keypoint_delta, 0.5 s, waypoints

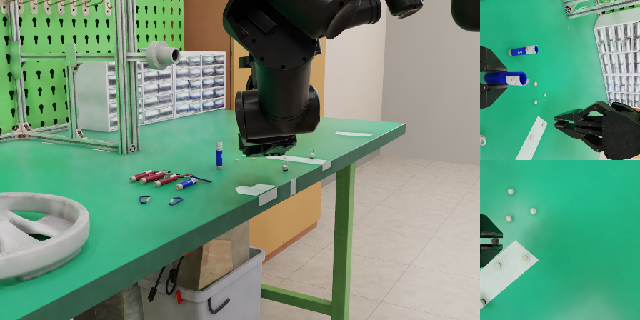R 63 230 1363, 1 100 1, 95 -2 32, 7. L 21 235 1186, -24 36 90, 97 1 25, 13. Camera 297, 0 22 98, 100 0 0

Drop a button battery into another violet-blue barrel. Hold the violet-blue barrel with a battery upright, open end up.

R491465428505500501491501497 L530498486473501494499502497
